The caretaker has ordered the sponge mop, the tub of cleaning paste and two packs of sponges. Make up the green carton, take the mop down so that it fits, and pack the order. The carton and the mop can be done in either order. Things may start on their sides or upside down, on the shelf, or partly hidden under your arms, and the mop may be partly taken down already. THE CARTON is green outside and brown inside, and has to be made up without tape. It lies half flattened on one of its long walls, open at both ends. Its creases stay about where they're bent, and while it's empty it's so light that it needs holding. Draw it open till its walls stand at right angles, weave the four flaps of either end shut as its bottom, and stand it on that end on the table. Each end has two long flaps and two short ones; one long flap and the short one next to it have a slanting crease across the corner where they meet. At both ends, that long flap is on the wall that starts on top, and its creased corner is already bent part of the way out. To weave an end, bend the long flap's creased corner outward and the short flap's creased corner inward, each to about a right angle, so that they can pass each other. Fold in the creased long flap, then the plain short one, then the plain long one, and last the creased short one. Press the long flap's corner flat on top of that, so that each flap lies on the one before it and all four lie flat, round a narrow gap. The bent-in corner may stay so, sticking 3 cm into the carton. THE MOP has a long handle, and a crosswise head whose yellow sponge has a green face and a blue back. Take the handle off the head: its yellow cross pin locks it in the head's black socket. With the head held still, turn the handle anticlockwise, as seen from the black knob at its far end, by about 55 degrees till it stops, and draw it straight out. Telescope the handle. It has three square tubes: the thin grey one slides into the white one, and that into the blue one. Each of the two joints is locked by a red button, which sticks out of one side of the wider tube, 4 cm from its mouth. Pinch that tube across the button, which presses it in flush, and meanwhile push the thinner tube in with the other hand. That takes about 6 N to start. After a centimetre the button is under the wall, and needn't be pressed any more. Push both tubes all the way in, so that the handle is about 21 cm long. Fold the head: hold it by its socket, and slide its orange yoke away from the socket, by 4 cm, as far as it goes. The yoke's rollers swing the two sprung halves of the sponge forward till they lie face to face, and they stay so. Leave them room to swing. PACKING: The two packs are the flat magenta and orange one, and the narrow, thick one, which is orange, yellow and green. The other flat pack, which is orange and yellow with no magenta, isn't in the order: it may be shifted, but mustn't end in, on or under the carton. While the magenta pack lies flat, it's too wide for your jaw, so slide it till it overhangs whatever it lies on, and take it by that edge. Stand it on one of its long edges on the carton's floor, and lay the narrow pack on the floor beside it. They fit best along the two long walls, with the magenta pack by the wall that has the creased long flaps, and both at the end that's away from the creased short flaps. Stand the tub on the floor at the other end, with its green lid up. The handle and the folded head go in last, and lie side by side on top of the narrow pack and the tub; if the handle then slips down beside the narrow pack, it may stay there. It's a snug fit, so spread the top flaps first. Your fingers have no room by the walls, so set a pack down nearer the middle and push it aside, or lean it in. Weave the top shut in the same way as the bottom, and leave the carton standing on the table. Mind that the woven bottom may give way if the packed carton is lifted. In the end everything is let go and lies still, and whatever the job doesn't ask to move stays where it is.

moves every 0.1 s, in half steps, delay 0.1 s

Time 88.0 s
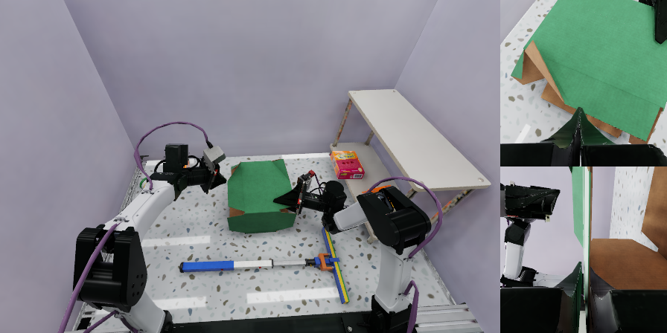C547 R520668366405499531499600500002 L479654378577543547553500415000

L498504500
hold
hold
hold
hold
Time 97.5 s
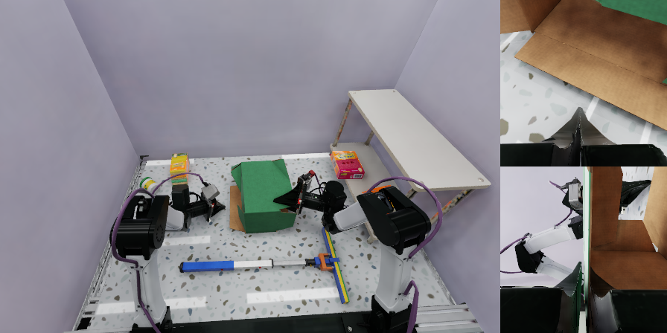C547 R520668367405499532499600500002 L473700382581531550553498415000

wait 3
L510508503
L522514503
L532514504
L540512504
L538498504
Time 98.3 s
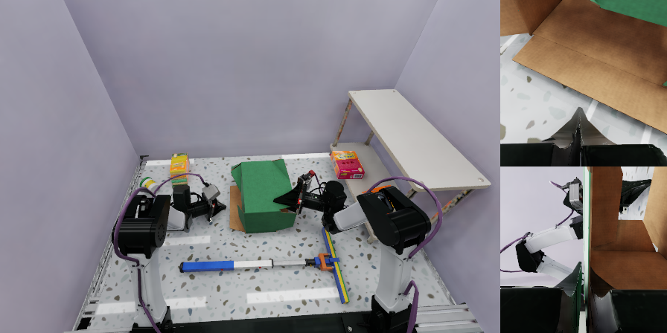C547 R520668367405499532499600500002 L476700382582529549551498414000

L532492506
L521480509
L524470507
L536458508
L546446507
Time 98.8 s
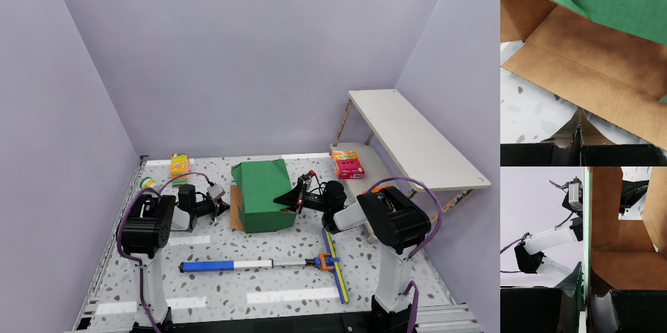C547 R520668367405499532499600500002 L479700382581531550553497415000

L570440506
L590440508
L578454505
L550468503
L524476501
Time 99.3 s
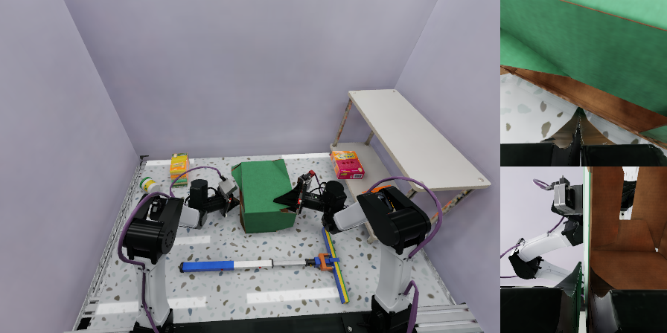C547 R520668367405499532499600500002 L490695383582531549552498415000

L516476501
L516474501
L487474511504500498500
L460472524506500496500
L438472534508500495500
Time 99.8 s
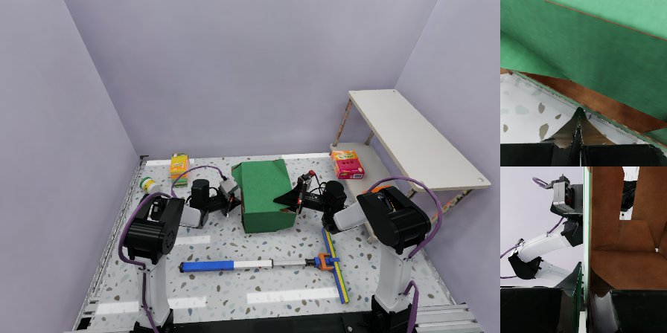C547 R520668367405499532499600500002 L490694384581531549553496415000

L417472541510502493500
L405488538508502493500
L412502529504504494500
L443518541500506496500
L469528554496508496500
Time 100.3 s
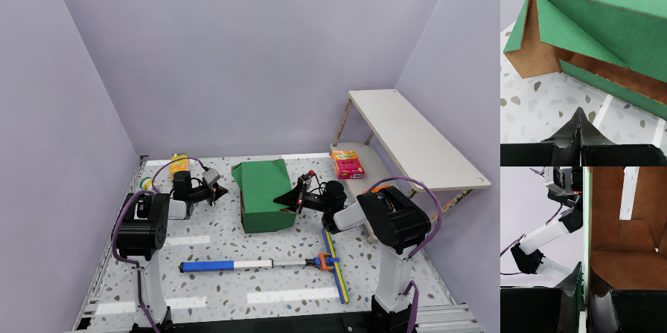C547 R520668367405499532499600500002 L473687394581522554555500416000

L488526571496508496500
L493528548494506498500
L489530547492502498500
L485530553492500498500
L480528571492500498500
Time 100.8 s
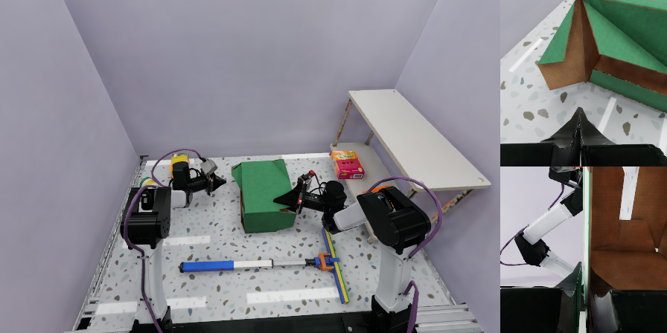C547 R520668367405499532499600500002 L474687406584519551552502414000

L479532555490498497500
L479536541486498497500
L482536529486500497500
L484534531488500497500
L484534527488500497500
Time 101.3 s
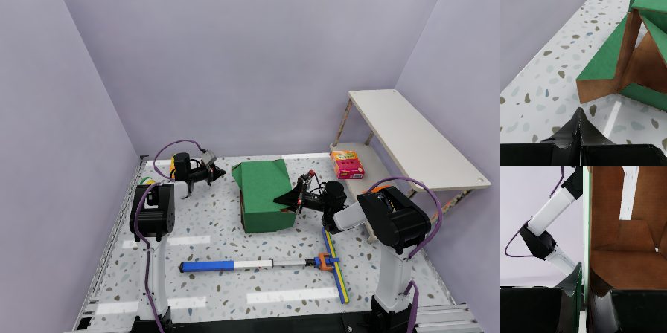C547 R520668367405499532499600500002 L472686420584517551551504414000

L483536519486498497500
L483536515486498497500
L483536513488498499500
L485534513488498499500
L485534513488498499500
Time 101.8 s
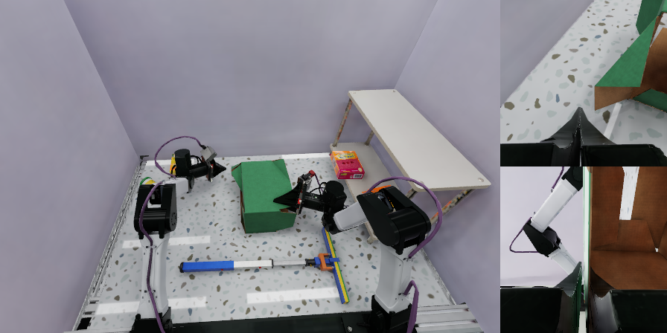C547 R520668367405499532499600500002 L472687424585516551551503414000

L483534513488498499500
L484536507488498499500
L484536499488498499500
L484536495488498499500
L484534495490498499500
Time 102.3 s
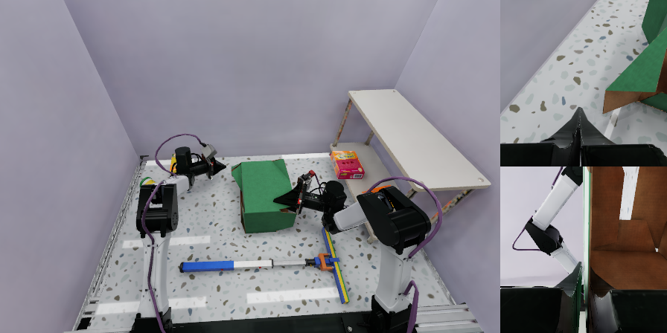C547 R520668367405499532499600500002 L472687427585516551551503414000

L484534495490498499500
L484534495490498499500
L486532495490498499500
L492524496492498500500
L498510496
L504500498
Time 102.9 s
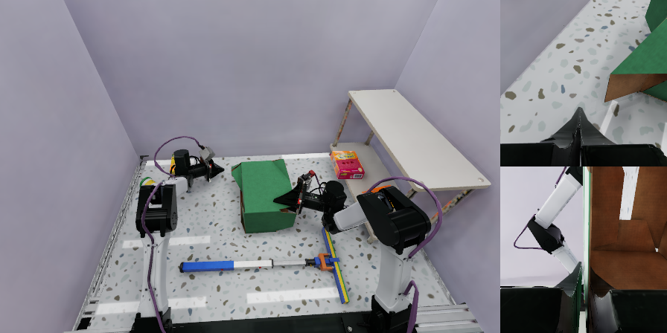C547 R520668367405499532499600500002 L469691426584519551552498415000

L504498498
L504496498
L504496498
L504498498
L504496498
L504496498
L504498498
L504498498
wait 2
L530494502
L558490502
L586486505
L578484507
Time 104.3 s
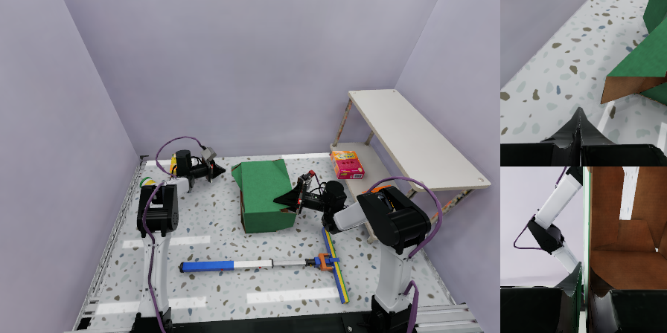C547 R520668367405499532499600500002 L473692425584519550552496414000

L545484481506496500500
L507486452506494500500
L501484446
L508470434504504498500
L512456437512506497500
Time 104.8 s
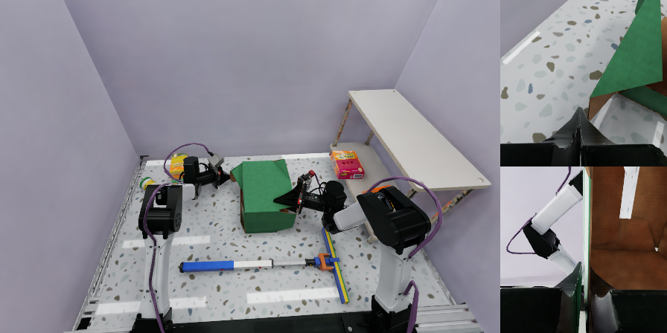C547 R520668367405499532499600500002 L478696418582522552555494417000

L511454445512506497500
L523446451516506497500
L532444462518506499500
L561450460516504499500
L582452469516504499500
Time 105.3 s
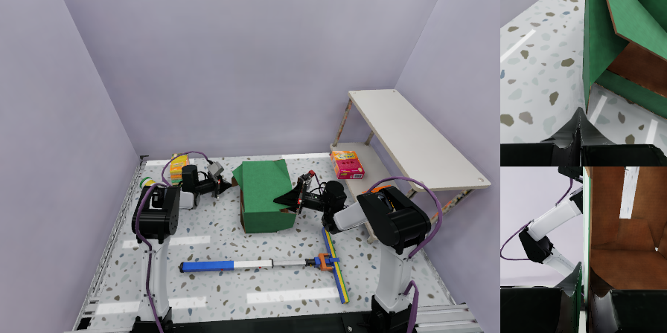C547 R520668367405499532499600500002 L481696405583522550553493416000

L585454483516500499500
L560456498514498499500
L534458504514498499500
L484452505512498497500
L448446503512498497500
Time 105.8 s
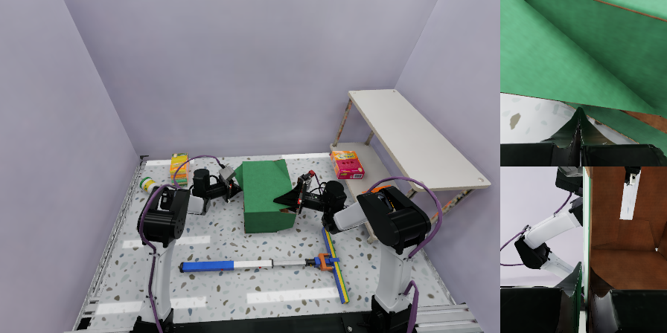C547 R520668367405499532499600500002 L491695401584522550552494415000

L444446502512498497500
L426442503514500499500
L414444501512500499500
L432454496510502501500
L456426491508504502500
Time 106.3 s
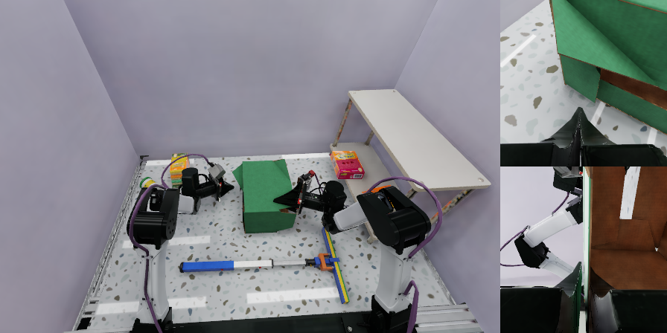C547 R520668367405499532499600500002 L480691401583520552554494416000

L485398491508506502500
L501368488508506502500
L503350490510506503500
L502388496508504502500
L502430502506504502500
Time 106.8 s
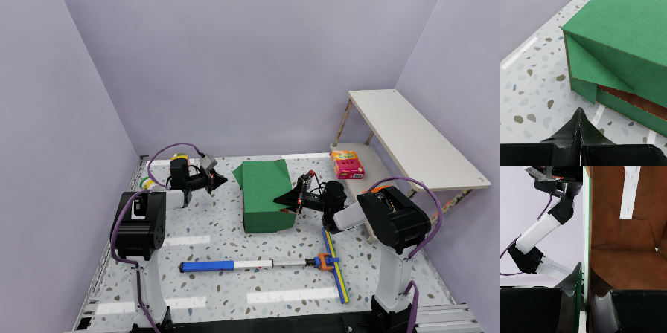C547 R520668367405499532499600500002 L476671399584518552553496415000

L502468504
L500488502
L500484506506502504500
L500480508508502502500
L501478508508502502500
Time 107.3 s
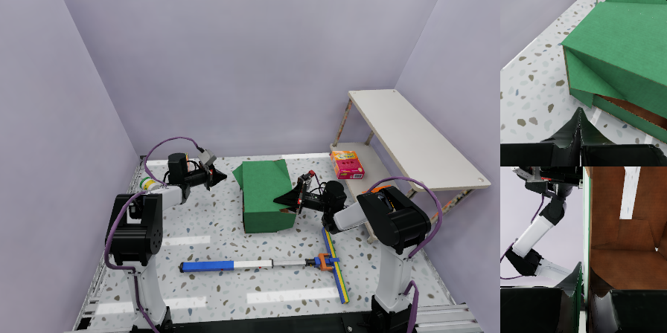C547 R520668367405499532499600500002 L476670398584520551553495415000

L501478508508502502500
L502484504
L500492500
L500494498
L500494498
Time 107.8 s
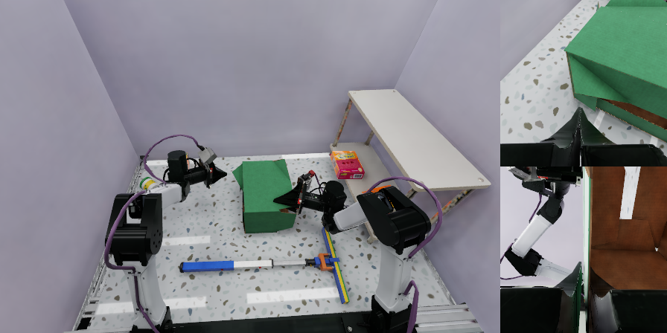C547 R520668367405499532499600500002 L476668399584520551552498415000

L500494498
L500494500
L500496500
hold
hold
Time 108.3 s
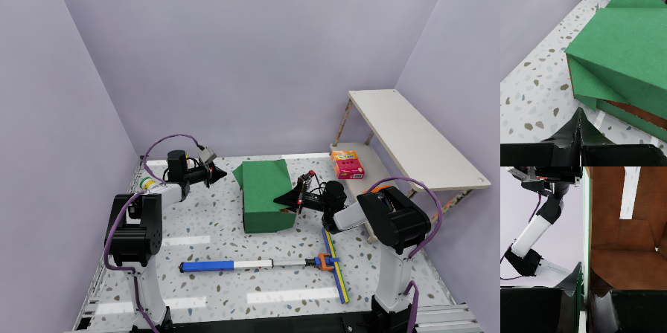C547 R520668367405499532499600500002 L476668399584519551552498415000

hold
L530500504500502498500
L560502510500504498500
L561502512
L549530521
L520562531
L500588538496492500500
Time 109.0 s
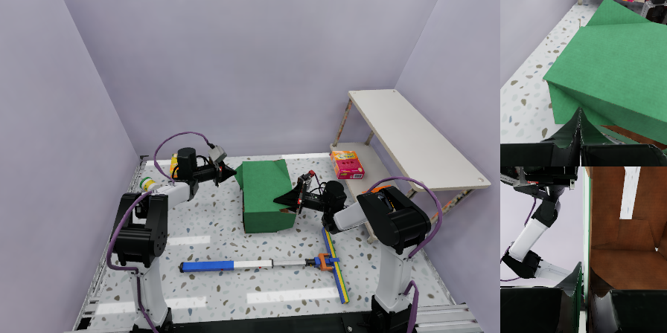C547 R520668367405499532499600500002 L487665398587517546546501411000

L494588534492490500500
L504572530494490500500
L514548531496490500500
L520540531498492500500
L520544529496492500500
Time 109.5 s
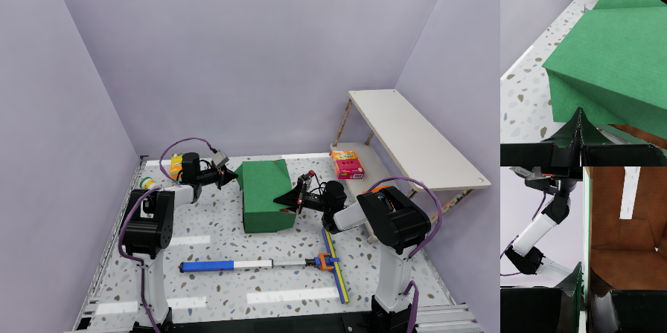C547 R520668367405499532499600500002 L488673402587517547547500412000

L518548525494492500500
L515552523494492500500
L509548521494492500500
L513546519494492500500
L517546517492492500500
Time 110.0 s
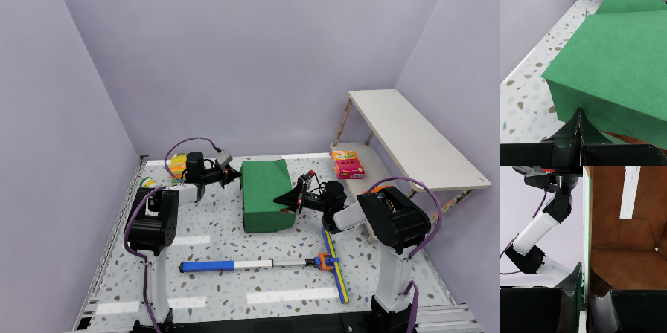C547 R520668367405499532499600500002 L490674403587516547547501412000

L521546517492492500500
L519546515492492501500
L515546513492492501500
L513548509492494501500
L513548509492494500500
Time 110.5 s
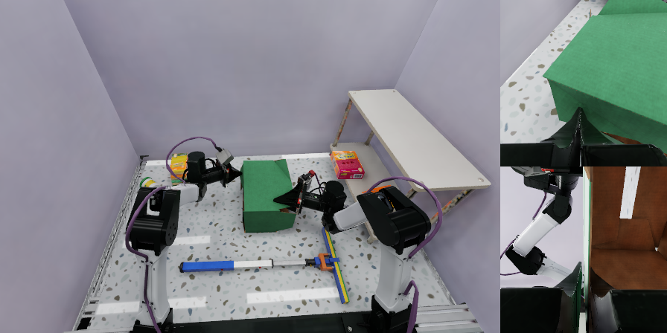C547 R520668367405499533499600500002 L491673405586516548548501413000

L513548509492494500500
L512546507492496501500
R500500496 L508544500490496501500
R500500496 L504534494490500501500
R500500496 L502512492494502500500
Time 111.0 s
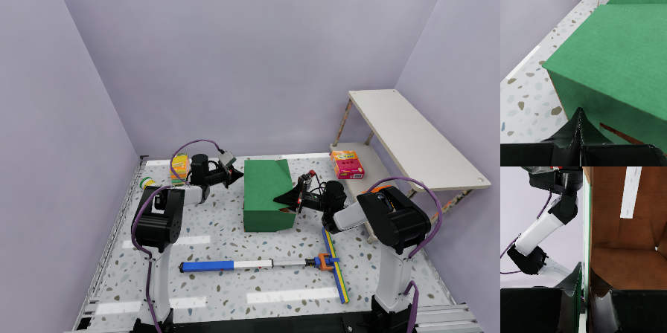C547 R520668367406499533499600500002 L492679407585517550551500414000

R500500496 L499498492
R500500496 L499492492
R500500496 L499492492
R500500496 L498492494
R500500496 L498492494
R500500496 L498492494
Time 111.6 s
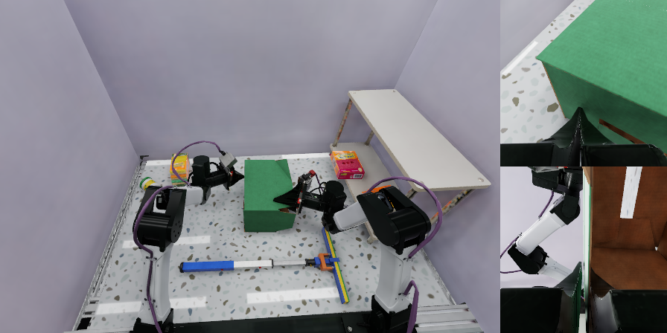C547 R520668367406499533499600500002 L493681406584519550551498414000

R500500496 L498490494
R500500496 L498490496
R500500496 L498490496
R500500496 L498490496
R500500496 L498490496
L500492498
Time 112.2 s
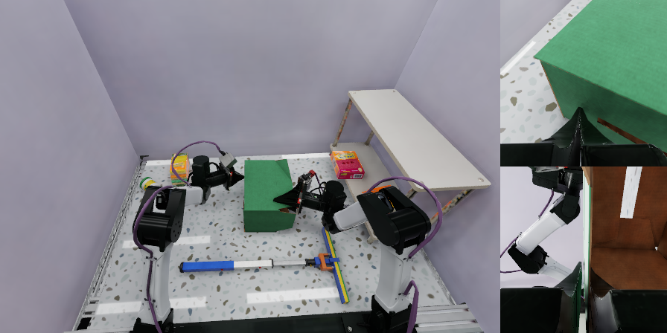C547 R520668367406499533499600500002 L493681406585519549550498414000

L500492500
L500492500
L500492502
L473490486498500508500
L445490475493502516500
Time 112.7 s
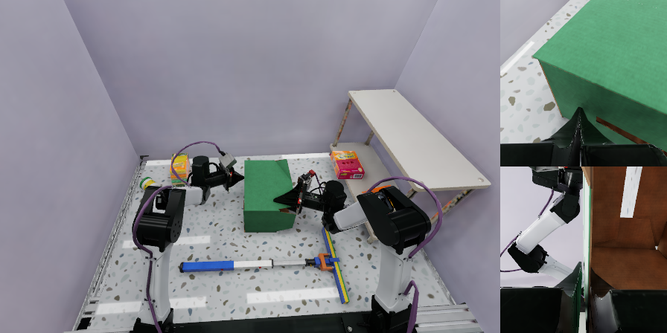C547 R520668367405499532499600500002 L493681405585519548550497413000

L440490470493502518500
L426496473495502524500
L419514475492498526500
L424530471488500525500
L441532478489498521500
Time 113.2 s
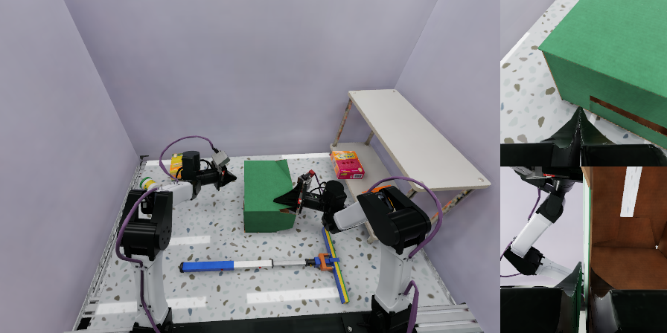C547 R520668367405499531499600500002 L483676398585529544547498412000

L451528483491500519500
L457522487493500518500
L456514491497500516500
L456504499501498514500
L460496503503498512500
